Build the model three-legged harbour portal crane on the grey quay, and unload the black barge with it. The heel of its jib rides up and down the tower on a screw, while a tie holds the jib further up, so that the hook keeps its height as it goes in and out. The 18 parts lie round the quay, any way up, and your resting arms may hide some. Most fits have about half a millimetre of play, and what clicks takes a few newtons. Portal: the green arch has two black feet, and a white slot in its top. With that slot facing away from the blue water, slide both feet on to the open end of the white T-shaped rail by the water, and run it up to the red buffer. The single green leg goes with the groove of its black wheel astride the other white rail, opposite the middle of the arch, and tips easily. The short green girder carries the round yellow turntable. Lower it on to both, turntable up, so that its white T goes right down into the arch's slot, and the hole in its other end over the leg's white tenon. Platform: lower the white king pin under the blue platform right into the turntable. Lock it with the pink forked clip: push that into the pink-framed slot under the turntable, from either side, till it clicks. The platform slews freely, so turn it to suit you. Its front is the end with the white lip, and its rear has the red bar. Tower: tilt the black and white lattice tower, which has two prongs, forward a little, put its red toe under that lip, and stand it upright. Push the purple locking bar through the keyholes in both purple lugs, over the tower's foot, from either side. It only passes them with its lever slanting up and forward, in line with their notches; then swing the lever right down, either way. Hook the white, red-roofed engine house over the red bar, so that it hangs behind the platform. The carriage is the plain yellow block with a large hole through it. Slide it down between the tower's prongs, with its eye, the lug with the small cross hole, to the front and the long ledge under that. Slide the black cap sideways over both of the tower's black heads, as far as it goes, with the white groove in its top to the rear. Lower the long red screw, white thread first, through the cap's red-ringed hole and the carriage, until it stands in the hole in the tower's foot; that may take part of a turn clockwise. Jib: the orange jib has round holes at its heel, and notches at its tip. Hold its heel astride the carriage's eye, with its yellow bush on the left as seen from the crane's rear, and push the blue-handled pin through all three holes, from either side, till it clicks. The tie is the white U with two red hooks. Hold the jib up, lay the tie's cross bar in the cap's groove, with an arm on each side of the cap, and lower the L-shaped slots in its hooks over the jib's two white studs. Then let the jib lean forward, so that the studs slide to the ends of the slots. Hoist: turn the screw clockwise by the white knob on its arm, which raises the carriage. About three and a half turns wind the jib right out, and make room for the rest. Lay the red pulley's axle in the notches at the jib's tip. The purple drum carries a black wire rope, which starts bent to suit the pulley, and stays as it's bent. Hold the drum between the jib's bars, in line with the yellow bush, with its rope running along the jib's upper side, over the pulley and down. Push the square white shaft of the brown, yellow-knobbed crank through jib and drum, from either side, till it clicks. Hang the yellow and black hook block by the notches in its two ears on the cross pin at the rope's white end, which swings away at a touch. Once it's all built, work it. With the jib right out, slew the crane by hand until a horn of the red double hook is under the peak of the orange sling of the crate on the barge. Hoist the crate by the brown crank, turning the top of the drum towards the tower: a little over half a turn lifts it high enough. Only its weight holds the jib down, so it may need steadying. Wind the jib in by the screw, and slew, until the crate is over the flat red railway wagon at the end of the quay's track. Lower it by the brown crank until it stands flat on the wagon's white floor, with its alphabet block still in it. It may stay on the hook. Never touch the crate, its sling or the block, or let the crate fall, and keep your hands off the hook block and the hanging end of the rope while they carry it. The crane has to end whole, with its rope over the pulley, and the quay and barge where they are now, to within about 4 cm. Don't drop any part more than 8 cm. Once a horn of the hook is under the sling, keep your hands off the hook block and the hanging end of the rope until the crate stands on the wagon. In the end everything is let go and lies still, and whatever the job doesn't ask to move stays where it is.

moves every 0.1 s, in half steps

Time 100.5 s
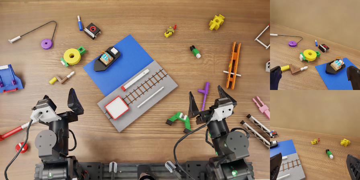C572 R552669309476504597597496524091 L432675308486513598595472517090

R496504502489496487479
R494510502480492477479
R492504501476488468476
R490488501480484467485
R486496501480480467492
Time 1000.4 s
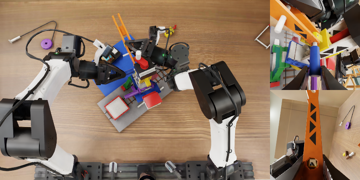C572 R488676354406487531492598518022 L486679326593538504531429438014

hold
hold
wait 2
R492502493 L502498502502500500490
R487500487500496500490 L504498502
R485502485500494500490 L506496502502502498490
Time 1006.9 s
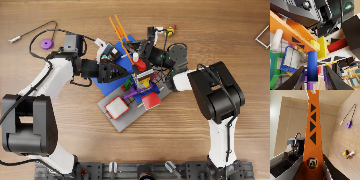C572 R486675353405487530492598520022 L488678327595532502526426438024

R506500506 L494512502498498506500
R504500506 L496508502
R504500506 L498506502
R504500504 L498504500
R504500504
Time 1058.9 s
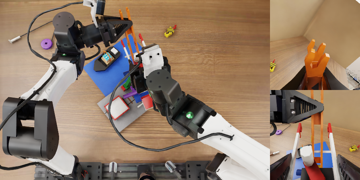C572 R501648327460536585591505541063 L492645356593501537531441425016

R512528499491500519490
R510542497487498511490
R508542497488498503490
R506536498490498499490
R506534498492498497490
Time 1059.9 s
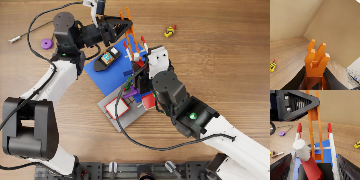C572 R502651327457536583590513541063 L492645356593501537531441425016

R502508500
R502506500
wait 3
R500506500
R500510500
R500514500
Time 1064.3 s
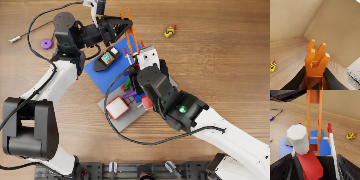C572 R501658327468552580592498538063 L492645356593502538531441425016

R498506500496496504490
R498506500496496504490
R498506500
R500504498
R500504498
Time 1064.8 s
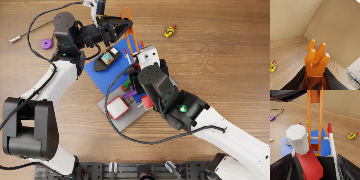C572 R501658327467552579592499539063 L492645356593502538531441425016

R500504498
R500504498
R500504498
R500504498
R500504498
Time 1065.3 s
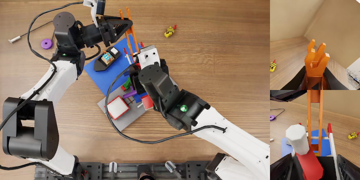C572 R501658327466552578592500539063 L492645356593502538531441425016

R500504498
R500506498492500497490
R500510498484500493490
R498506502480500493490
R498506506480502493490
R498506506480502493490
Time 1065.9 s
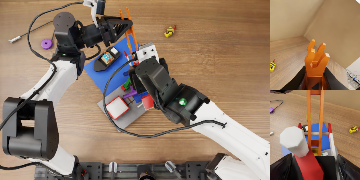C572 R501660327469562572592500540063 L492645356593502538531441426016

R498506506482502493490
R498504506488502497490
R496502504
R498500504
R498500504
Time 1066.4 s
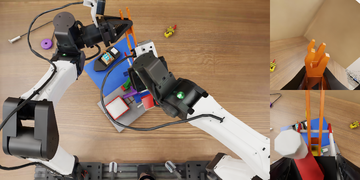C572 R501660327470567568592501540063 L492645356593502538531441426016

R498500504
hold
hold
hold
hold
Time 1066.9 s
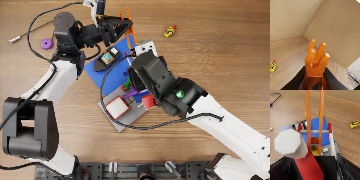C572 R501660327471568567592501539063 L492645356593502538531441425016

R500502500500500498514
R500502498500498498510
R500502498502498498508
R500486502506500502500
R502476502508500505500
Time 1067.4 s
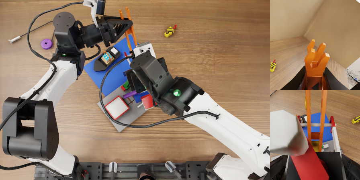C572 R501664327472572564592500540073 L492645356593502538531441425016

R502476502508500505500
R502476502508500505500
R502476502508500505500
R502478502508500505500
R504482500506500502500
R504488500
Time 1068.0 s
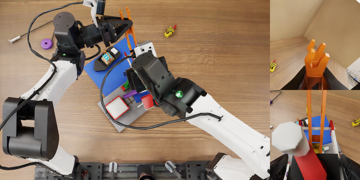C572 R501662327470569566592501540073 L492645356593502538531441425016

R502496500
hold
R505490492
R507482482
R515464463
R515448451
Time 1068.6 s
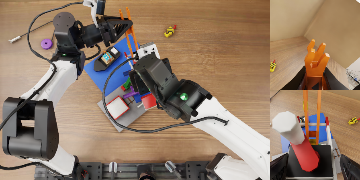C572 R504660323472571565592499540073 L492645356593502538531441425016

R505452464
R495460486506502506500
R492476497504502504500
R490484497
R488484497
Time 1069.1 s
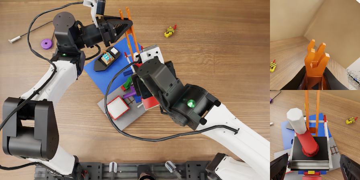C572 R506656320472569566592499540073 L492645356593502538531441425016

R488484495
R490488497
R494496500
hold
hold
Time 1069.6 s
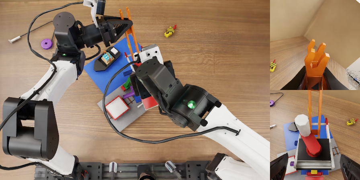C572 R504654320471568567592500540073 L492645356593502538531441425016

hold
R500504500
R500504500
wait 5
L496502502498500498500
L494504506
L491508509492500497500
L489514515488498495500
L489516519486498495500
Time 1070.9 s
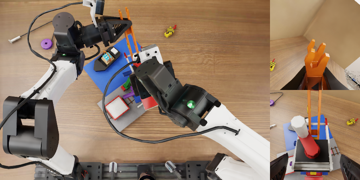C572 R504654320471569567592500540073 L491646357593501538530438427016

L490516521486500495500
L493512518488500495500
L495512518490502495500
L495510516490502495500
L497508514492502497500
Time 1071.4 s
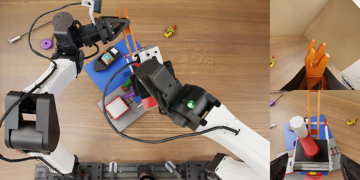C572 R504654320471569567592500540073 L490649359592501538529432433016

L497506512494502498500
L497506510
L497506510
L497504508
L497504508
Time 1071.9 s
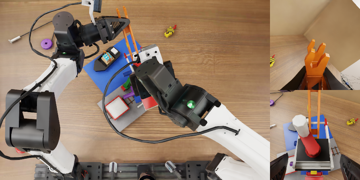C572 R504654320471569567592500540073 L489649360592501538528431434016

L498502506
L498504506
L498502504
L498502504
hold
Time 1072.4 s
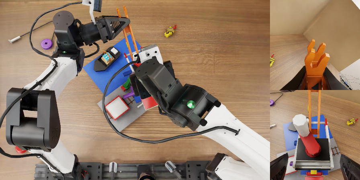C572 R504654320471569567592500540073 L490649360593501537527430434016

hold
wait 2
L488500497500492500500
L480500497500484500500
L476502492500480500500
L480500493500482500500
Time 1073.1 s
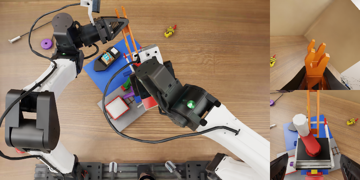C572 R504654320471569567592500540073 L488649360591501541529430435016

L480500493500482500500
L478502492498480500500
L477502490498478500500
L477500488498478500500
L481500491500480500500
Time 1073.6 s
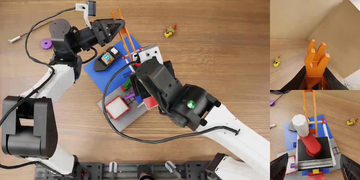C572 R504654320471569567592500540073 L485649359588501548535430438016

L484500493500486500500
L488500495498490500500
L490500495498490500500
L492500495498490500500
L490500495498490500500
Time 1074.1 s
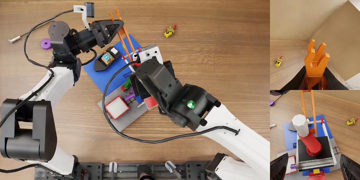C572 R504654320471569567592500540073 L484650358586501551537429439016

L494500498500494500500
L496500498
hold
hold
hold
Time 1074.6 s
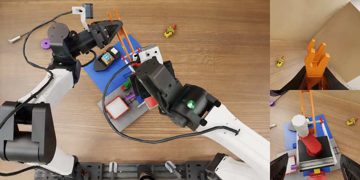C572 R504654320471569567592500540073 L484650358585501553538429440016

hold
L500500500500500500514
L500500500500500500511
L500494504502498500505
L497480508506498498500
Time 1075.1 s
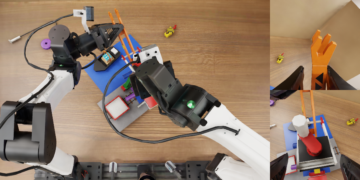C572 R504654320471569567592500540073 L484652357585502552537428442027

L497480508506498498500
L497482508506498498500
L499482508506498498500
L499484508
L497486508
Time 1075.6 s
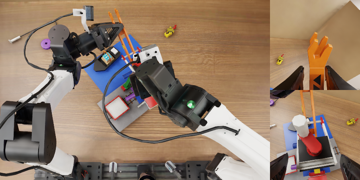C572 R504654320471569567592500540073 L484651357585501552537429440027

L497490508
L500494506
hold
hold
hold
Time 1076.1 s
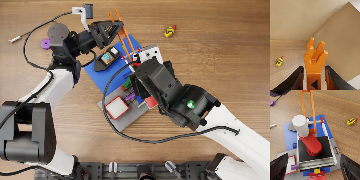C572 R504654320471569567592500540073 L484650358585500552537429440027

L488502493
L477502484
L469502478
L468504472
L476504464
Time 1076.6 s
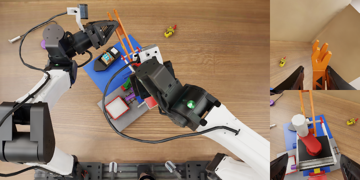C572 R504654320471569567592500540073 L479650358584500554538429440027

L481504463
L480504465
L482504467
L482502467
L482502467
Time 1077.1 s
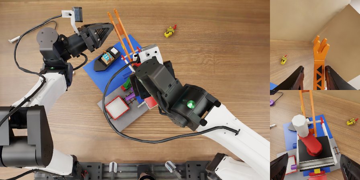C572 R504654320471569567592500540073 L476650356584500554538429441027

L488502469
L496500472
L500500474500506502500
L500500474
L500498474
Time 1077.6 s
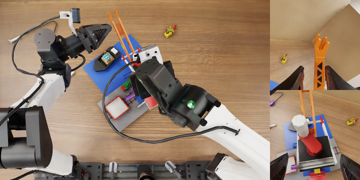C572 R504654320471569567592500540073 L475650355584500554538429441027

L500498476
L501500480
L501506488
L500508494
L500504498
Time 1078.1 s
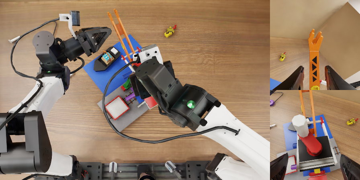C572 R504654320471569567592500540073 L475650352585501552537429440027

hold
hold
hold
R496494502512496507500
R492488503525492516500
R494478498535488518500
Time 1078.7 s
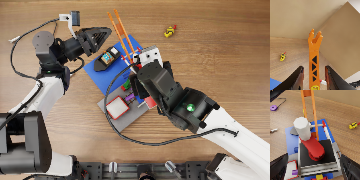C572 R503655321466561571591503541073 L475650352585501552537429440027

R499468490539486519500
R503466484539486517500
R505472482539486513500
R512476477539488513500
R516482473539490511500
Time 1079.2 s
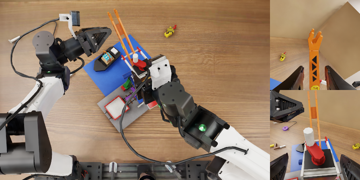C572 R504649319452533582587505549073 L475650352585501552537429440027

R518506469539490513504
R520526469541490513500
R520548471530494504500
R518550475518496497500
R513534481512496497500
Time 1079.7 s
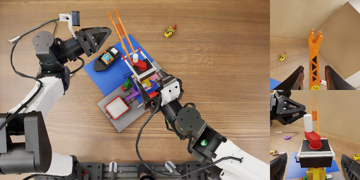C572 R508656314448510585585501552076 L475650352585501552537429440027

R511518485510498501500
R507510486510498503500
R505508488510498503500
R505508488508498501500
R505512490506498498500
